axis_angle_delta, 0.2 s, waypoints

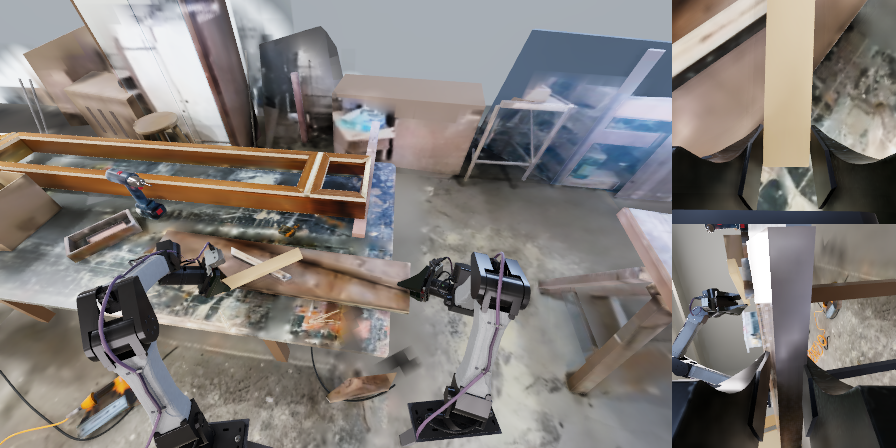R 378 -274 12, 57 79 -21, -8 -20 -98, 26. L 413 318 65, 29 -73 -61, -92 -38 1, 40. Camera -70 -33 852, 67 -3 -74, -8 -100 -3

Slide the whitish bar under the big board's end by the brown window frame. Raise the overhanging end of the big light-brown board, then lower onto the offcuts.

right rotation: -0.94 -0.34 0.02 0.1; gripper: 0.0
left position: -4.8 -0.1 1.3; rotation: 0.52 -0.76 -0.39 2.8; gripper: 0.0
